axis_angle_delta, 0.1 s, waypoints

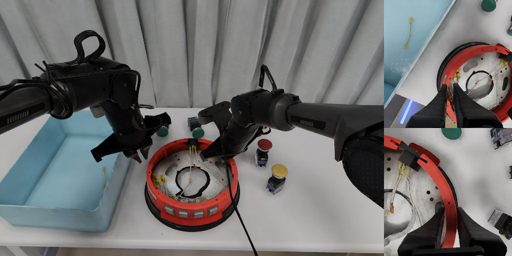R 451 -100 62, 32 12 -94, 47 -88 5, 17. L 385 95 136, 20 -6 -98, 52 -84 15, 8. Camera -2 -16 552, 75 0 -66, -1 -100 -1

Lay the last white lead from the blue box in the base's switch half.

right position: -0.2 -0.4 -0.5; rotation: 0.00 0.85 -0.53 2.3; gripper: 1.3
left position: 4.4 10.7 -1.1; rotation: -0.17 0.18 0.97 21.8; gripper: 0.8
